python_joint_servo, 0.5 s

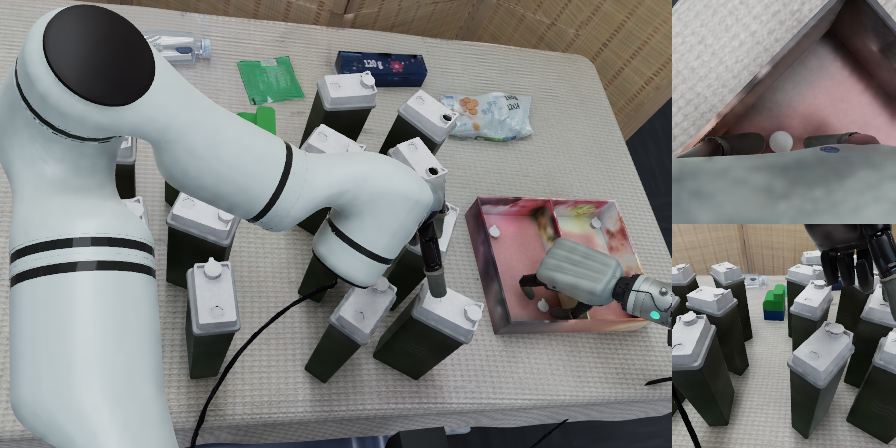R joints 30 -85 -32 -32 -100 77 25, 324 -407 18, -19 11 -98, 71 71 -6, 31, tips -13 96 120, -29 121 145, -31 81 89, -41 86 70, -56 84 59. L joints -94 -77 -39 -110 137 -53 -117, 300 -126 230, -47 -52 -72, 88 -32 -34, 93, tips -11 71 140, -1 152 148, 13 80 96, 28 85 79, 41 88 64. Camera -5 199 853, 47 -28 -83, -14 -96 25
right.servo_j([0.529, -1.480, -0.565, -0.553, -1.748, 1.342, 0.432])
right.gripper.move(0.031)
right.move_thumb(-0.013, 0.096, 0.120)
right.move_index(-0.029, 0.121, 0.145)
right.move_middle(-0.031, 0.081, 0.089)
right.move_ring(-0.041, 0.086, 0.070)
right.move_little(-0.056, 0.084, 0.059)
left.servo_j([-1.642, -1.339, -0.689, -1.916, 2.386, -0.923, -2.048])
left.gripper.move(0.093)
left.move_thumb(-0.011, 0.071, 0.140)
left.move_index(-0.001, 0.152, 0.148)
left.move_middle(0.013, 0.080, 0.096)
left.move_ring(0.028, 0.085, 0.079)
left.move_little(0.041, 0.088, 0.064)

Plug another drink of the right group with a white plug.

right.servo_j([0.514, -1.506, -0.565, -0.512, -1.748, 1.343, 0.443])
right.gripper.move(0.009)
right.move_thumb(-0.012, 0.099, 0.115)
right.move_index(-0.029, 0.114, 0.143)
left.servo_j([-1.631, -1.358, -0.679, -1.909, 2.410, -0.924, -2.055])
left.gripper.move(0.094)
left.move_index(-0.002, 0.152, 0.148)
left.move_little(0.041, 0.088, 0.063)
